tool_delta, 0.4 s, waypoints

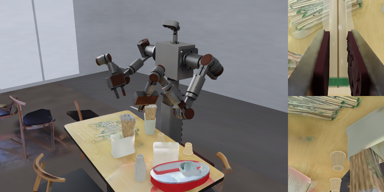R -173 653 1797, 31 92 -24, 58 2 82, 69. L -23 660 1543, -28 87 41, 91 11 40, 10. Camera 933, 0 34 94, 100 0 0

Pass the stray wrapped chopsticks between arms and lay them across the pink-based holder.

R546506495475482457514 L392519450495507495490
